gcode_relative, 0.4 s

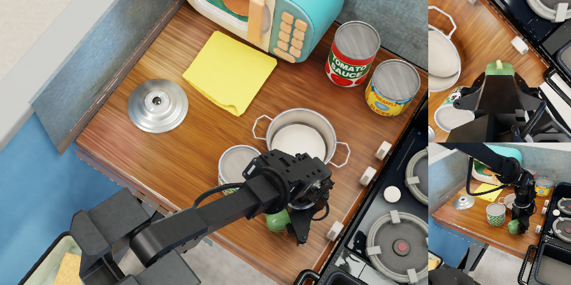R 269 -77 22, 0 0 -100, -70 -71 0, 43. Camera 1 -142 840, 33 24 -91, 58 -81 0

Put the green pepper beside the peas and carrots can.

G91 G1 X-0.9 Y0.3 Z-0.1 A-0.1 B-0.8 C0.3 S56.0
